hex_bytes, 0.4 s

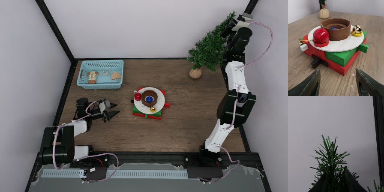R 428 514 753, 13 -15 98, 97 23 -9, 20. L -175 828 427, 90 23 38, 39 0 -92, 43. Camera 952, -2 85 52, 100 2 0

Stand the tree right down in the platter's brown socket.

9B375F8397E67797F6FFF800800800800800800877
